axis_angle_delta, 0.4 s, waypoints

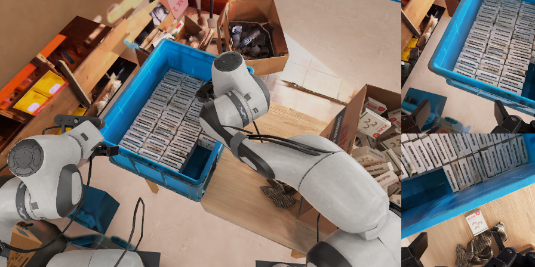R 510 -54 342, 12 -12 -99, 73 -66 17, 88. L 348 364 391, 47 0 -88, -1 -100 -1, 88. Camera 21 27 1152, 47 2 -88, 7 -100 1

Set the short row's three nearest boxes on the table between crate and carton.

right position: 7.8 7.1 -9.0; rotation: -0.60 0.20 0.78 22.8
